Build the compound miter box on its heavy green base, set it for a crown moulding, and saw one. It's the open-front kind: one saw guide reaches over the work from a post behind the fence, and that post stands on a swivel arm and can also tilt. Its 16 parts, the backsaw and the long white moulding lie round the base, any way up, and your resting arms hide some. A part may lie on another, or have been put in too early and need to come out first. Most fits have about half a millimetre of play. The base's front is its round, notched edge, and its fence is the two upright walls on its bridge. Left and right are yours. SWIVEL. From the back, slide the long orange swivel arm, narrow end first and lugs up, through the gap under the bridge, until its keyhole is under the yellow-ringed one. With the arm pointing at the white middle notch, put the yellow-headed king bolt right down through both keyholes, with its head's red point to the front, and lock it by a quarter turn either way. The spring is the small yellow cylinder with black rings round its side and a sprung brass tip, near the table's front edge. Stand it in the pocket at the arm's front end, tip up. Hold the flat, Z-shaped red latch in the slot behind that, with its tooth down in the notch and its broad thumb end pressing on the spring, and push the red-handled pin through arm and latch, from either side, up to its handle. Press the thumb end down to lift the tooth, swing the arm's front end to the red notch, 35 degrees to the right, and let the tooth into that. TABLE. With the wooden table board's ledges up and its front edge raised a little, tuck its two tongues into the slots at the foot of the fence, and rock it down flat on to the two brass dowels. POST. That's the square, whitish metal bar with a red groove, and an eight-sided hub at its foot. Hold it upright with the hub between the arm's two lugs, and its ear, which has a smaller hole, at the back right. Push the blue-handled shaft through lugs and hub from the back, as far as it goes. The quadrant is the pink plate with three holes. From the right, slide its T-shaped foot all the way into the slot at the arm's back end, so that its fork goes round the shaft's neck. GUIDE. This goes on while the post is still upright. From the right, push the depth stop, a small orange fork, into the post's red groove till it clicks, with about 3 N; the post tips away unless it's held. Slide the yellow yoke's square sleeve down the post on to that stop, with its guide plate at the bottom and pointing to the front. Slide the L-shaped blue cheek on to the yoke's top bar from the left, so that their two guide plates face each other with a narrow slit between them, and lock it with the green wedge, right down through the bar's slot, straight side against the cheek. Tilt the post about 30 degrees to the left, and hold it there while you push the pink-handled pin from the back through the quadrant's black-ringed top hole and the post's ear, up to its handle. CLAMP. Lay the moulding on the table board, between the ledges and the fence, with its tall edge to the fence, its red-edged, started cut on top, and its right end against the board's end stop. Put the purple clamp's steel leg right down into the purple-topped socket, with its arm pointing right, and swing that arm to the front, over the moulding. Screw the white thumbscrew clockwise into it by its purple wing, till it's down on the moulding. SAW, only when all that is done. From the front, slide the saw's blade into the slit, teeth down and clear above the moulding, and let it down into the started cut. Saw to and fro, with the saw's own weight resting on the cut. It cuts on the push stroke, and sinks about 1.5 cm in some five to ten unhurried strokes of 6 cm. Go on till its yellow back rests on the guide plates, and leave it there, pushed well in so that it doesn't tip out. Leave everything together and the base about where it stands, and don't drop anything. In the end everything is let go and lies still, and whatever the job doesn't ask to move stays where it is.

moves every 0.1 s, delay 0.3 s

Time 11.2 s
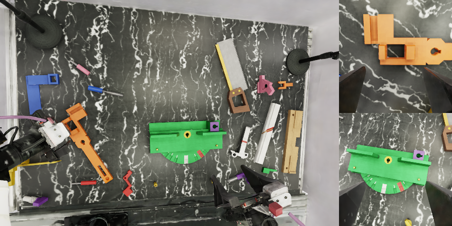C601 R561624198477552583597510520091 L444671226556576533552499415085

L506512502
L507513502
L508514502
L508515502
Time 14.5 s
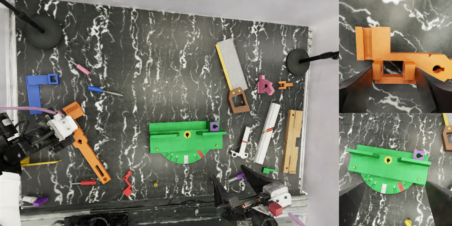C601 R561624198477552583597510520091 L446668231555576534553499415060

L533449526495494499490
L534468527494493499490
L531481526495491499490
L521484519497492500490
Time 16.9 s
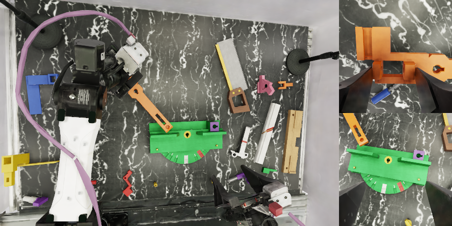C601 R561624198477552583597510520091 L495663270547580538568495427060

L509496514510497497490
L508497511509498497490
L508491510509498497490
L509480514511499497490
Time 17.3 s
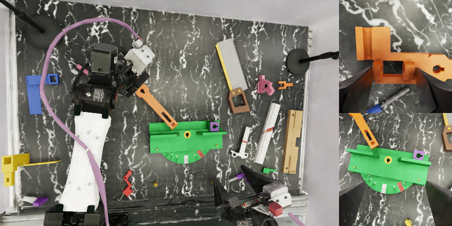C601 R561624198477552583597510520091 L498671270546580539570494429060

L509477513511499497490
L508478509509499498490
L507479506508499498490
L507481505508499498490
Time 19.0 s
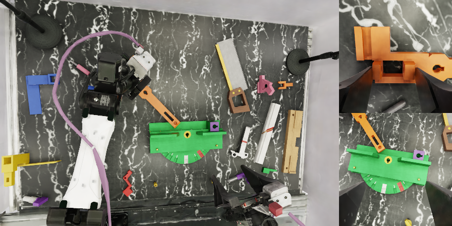C601 R561624198477552583597510520091 L501677269547577542571495430060

L498490505
L499494504
L500498502
L501499501
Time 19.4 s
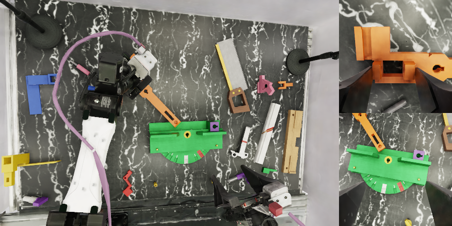C601 R561624198477552583597510520091 L500673271547576545571498429060

L501499501
L501499501
L502499501
L501499501
L501499501
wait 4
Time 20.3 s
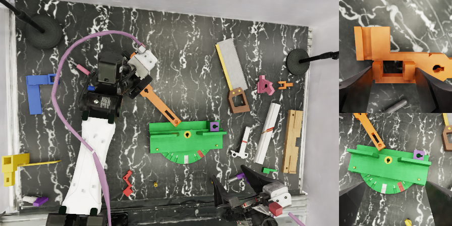C601 R561624198477552583597510520091 L501672271548575545571498429060

L499502500
L499504500499500501490
L499506500498500502490
L499508500498500503490
L498511499496500504490
L499517495495500504490
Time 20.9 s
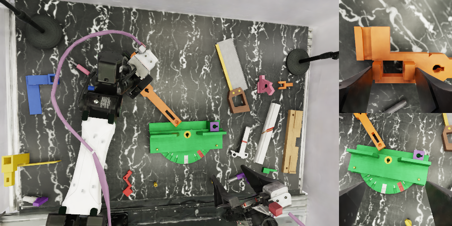C601 R561624198477552583597510520091 L501672271548575546570498429060

L499521493494500505490
L501525489493500505490
L502526487493499505490
L503526485493499505490
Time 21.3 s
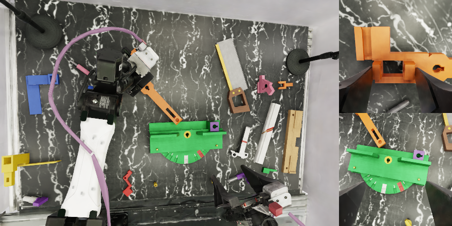C601 R561624198477552583597510520091 L501668273549573548570500429060

L505526484493499504490
L505525484493499504490
L505522484494499504490
L505518486495498504490
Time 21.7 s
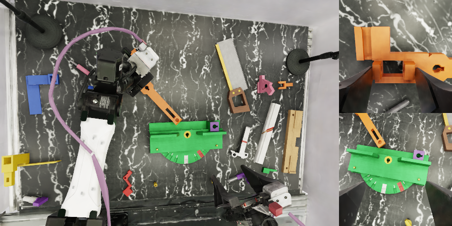C601 R561624198477552583597510520091 L502670272548574547570500428060

L504517486496498504490
L503513488496498503490
L502510491497498503490
L500506493498497503490
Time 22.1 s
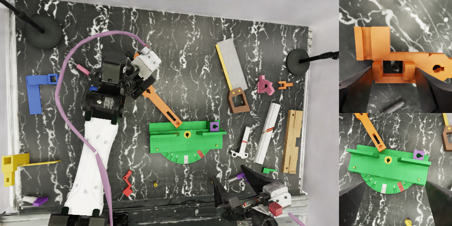C601 R561624198477552583597510520091 L503673270548576544569498428060

L500506494498497503490
L500506494498497503490
L500505494498498502490
L500503495
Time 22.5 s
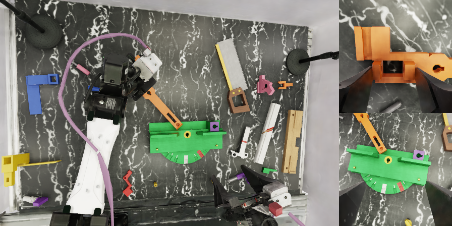C601 R561624198477552583597510520091 L503674269547577543569498428060

L499500498
hold
hold
hold
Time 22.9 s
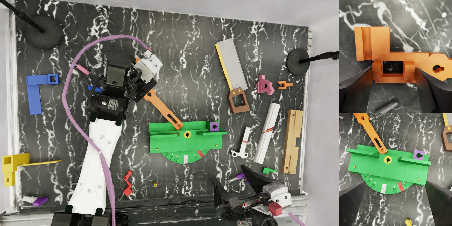C601 R561624198477552583597510520091 L504675267546578543571498429060

hold
L503500498
L506500496
L508501493
L510501492
L510502492
L509502493
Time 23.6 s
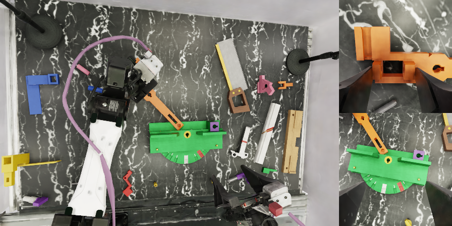C601 R561624198477552583597510520091 L504675267545578543571498429060

L508502493
L508501493
L508501493500501499490
L509501494
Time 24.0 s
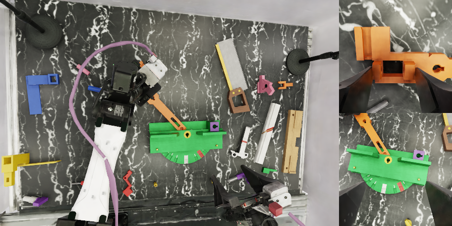C601 R561624198477552583597510520091 L507675264545578543570498429060

L510502496500502499490
L510501498500503499490
L509501499
L509501499500503499490
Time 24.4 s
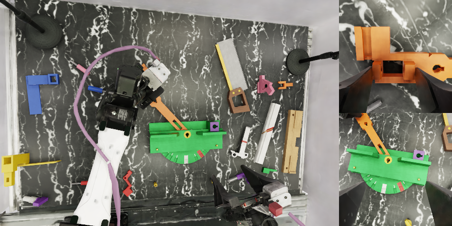C601 R561624198477552583597510520091 L509675262545578543570498428060

L510501500500503500490
L509501500500503500490
L507501501500503499490
L504501502
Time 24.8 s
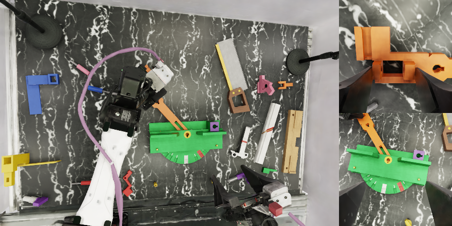C601 R561624198477552583597510520091 L511675261546578542569498427060

L502501503
L502501503
L502501503
L502501503
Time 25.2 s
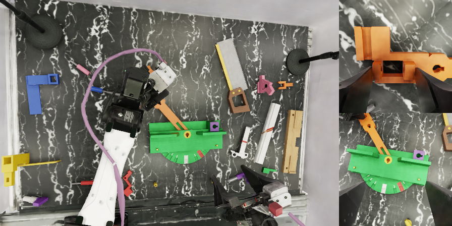C601 R561624198477552583597510520091 L513675260547578542568499427060

L502501502
L502502502
L502502501
L502502501
L502502500
L502502499
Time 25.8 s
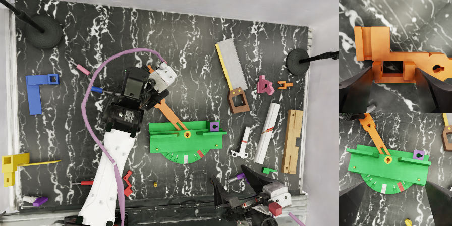C601 R561624198477552583597510520091 L513674261547578541567499426060

L501502499
L501502499
L504503498499501499490
L508504498
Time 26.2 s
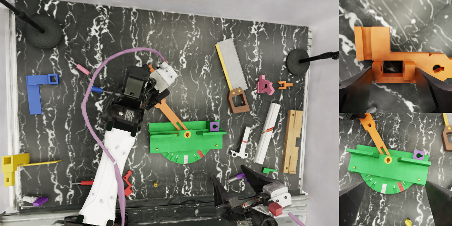C601 R561624198477552583597510520091 L514675261548578541566499425060

L511504497499503499490
L513503497499504499490
L515503496499505500490
L517503495499506500490
L517503493498506500490
L519504491498506500490
L521504490498507500490
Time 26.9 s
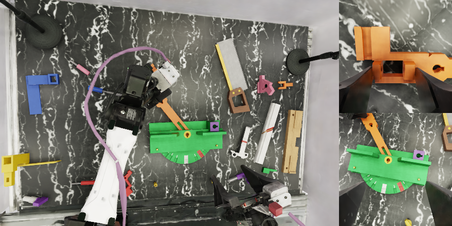C601 R561624198477552583597510520091 L516674262549577540564499423060

L524504488498508500490
L526504487498509500490
L529504486498509500490
L528504485498509499490
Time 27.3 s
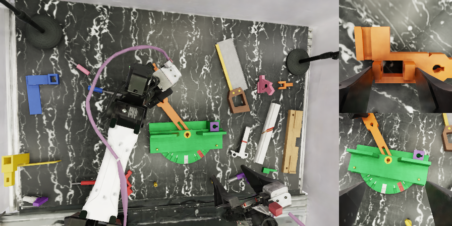C601 R561624198477552583597510520091 L516674262549577539563499422060

L530504484498509499490
L532504483498510499490
L533504483498511499490
L535504482498512499490
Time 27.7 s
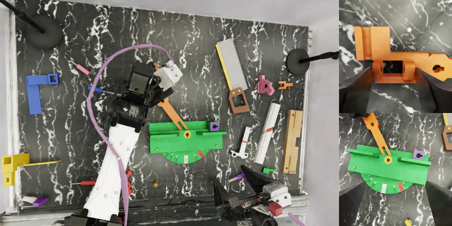C601 R561624198477552583597510520091 L517674263550578539562499422060

L538504480498512499490
L537504479498512499490
L536504479498512499490
L536504479498511499490
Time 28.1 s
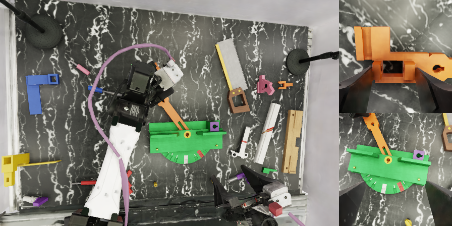C601 R561624198477552583597510520091 L518674263550578539561500421060

L536504479498511499490
L535504478497511499490
L535504478497511499490
L535504478497511499490
L535504478497511499490
L535504478497511499490
L535504478497511499490
L535504478497511499490
L535504478497511499490
L534504478497511499490
L534504478497511499490
L500500500500500500490
hold
L502500499
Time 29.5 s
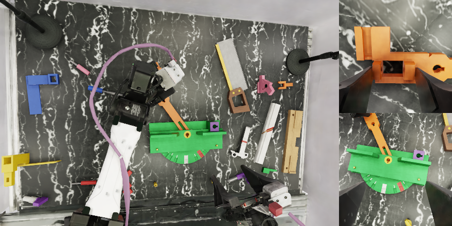C601 R561624198477552583597510520091 L518674263550578538561500420060

L503500498
L503500499
L503500499
L500500498500500500490
L497501497500498500490
L495501496500497500490
L492501495499496500490
L490502494499495500490
L487502493499494500490
L484500493500493500490
L481498494501492501490
L481499493500492502490
L479500493499491502490
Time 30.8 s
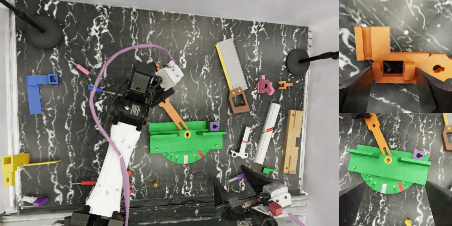C601 R561624198477552583597510520091 L518675262551577538561498421060

L480500494498492502490
L481500494498492503490
L482500495498493503490
L482500495498493503490
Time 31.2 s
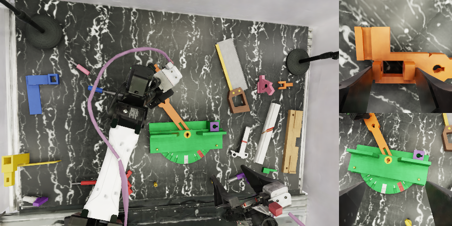C601 R561624198477552583597510520091 L518675262552576540563498422060

L482500495498493503490
L481500495498493503490
L483500495498493503490
L486499497499495502490
L490498500500497502490
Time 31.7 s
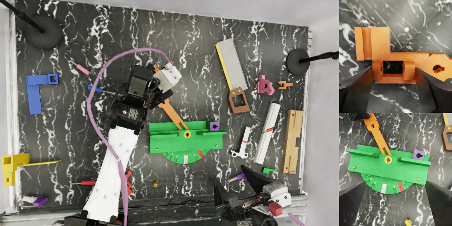C601 R561624198477552583597510520091 L517675261550577540564498423060

L493498501
L494498502
L495498502
L496498502
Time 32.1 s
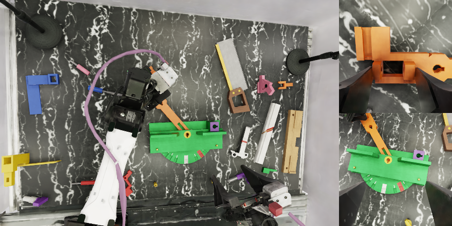C601 R561624198477552583597510520091 L514676260548578541567498426060

L497498501
L499498501
hold
L505499500
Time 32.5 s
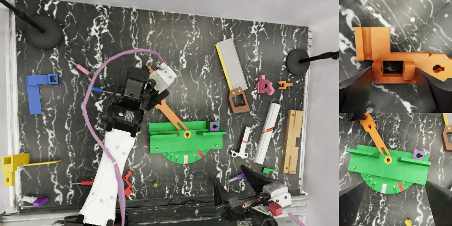C601 R561624198477552583597510520091 L513676260547578541568498427060

L510500500501503499490
L510500500501503499490
L508500500502503499490
L506499500502503499490
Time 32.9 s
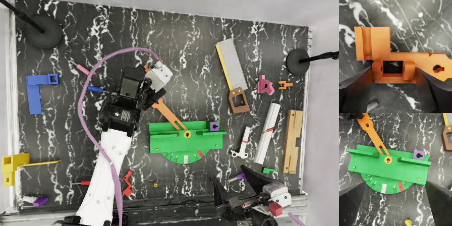C601 R561624198477552583597510520091 L510675261545579542570498428060

L506499501502503499490
L506500500502503499490
L505500500
L504501499
L502502499
L501502499
hold
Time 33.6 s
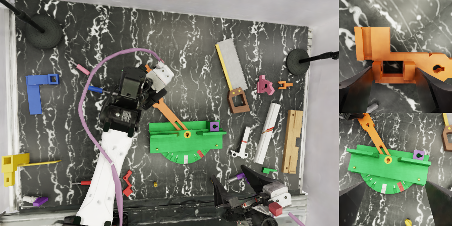C601 R561624198477552583597510520091 L512675261547577543568499427060

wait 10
L503502499499501500490
L507502498
L510502498499503500490
L512502498499504500490
L512502499499504500490
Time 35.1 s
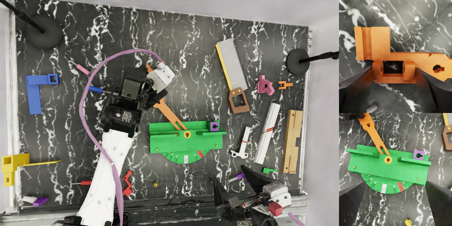C601 R561624198477552583597510520091 L512675261547577543568499426060

L511502500499504500490
L511502500498504500490
L514502500498505500490
L517503499498506500490
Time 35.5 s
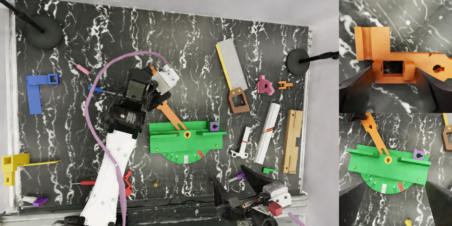C601 R561624198477552583597510520091 L515675260549577541565499424060

L519503498499506499490
L521503497499507499490
L524503496499508499490
L527502495499509499490
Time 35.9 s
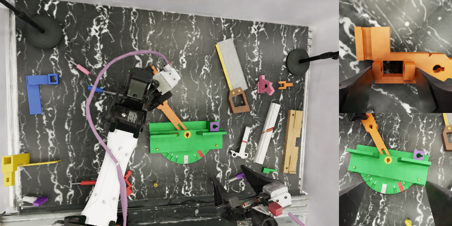C601 R561624198477552583597510520091 L516675260549577540564500423060

L530503494499510499490
L529503494499510499490
L531503493499511499490
L534503492499512499490
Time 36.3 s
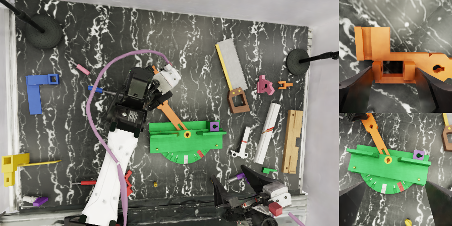C601 R561624198477552583597510520091 L516675260549577540564500423060

L533503491499511499490
L535503490499512498490
L537502489499513498490
L538502488499513498490
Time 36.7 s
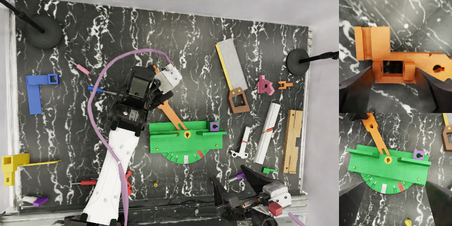C601 R561624198477552583597510520091 L517675261549578539563500422060

L537502488499513498490
L536503488499512498490
L536502488499512498490
L536502488498512498490
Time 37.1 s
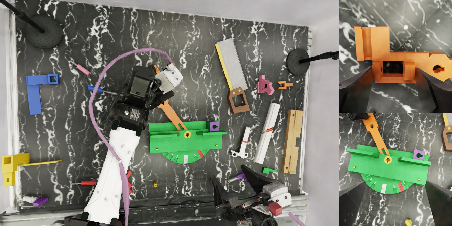C601 R561624198477552583597510520091 L517675261549578539562500422060

L536502488498512498490
L536503487498512498490
L535503487499511498490
L535503487499511497490
L535503487498511498490
L535503487498511497490
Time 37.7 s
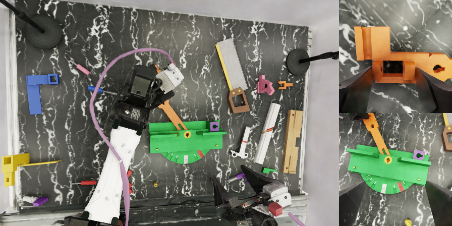C601 R561624198477552583597510520091 L517675261549578539561501421060

L535503487498511497490
L535503487498511497490
L535503487498511497490
L500500500500500500490
hold
L502500499
L503500499
L503500499
L503500499
L500501499500499500490
L498501499499498500490
L495502499499497499490
L492502499499496499490
L490502498499494499490
L488502499498493499490
L488501501499494500490
L489499504500494500490
L489499503500494500490
L489499503500494500490
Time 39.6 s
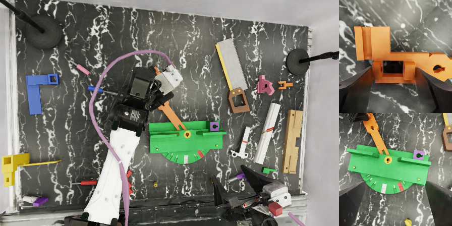C601 R561624198477552583597510520091 L517676260550578538562499422060

L489499504500494500490
L489500504499495501490
L491500503499495501490
L492499503500496501490
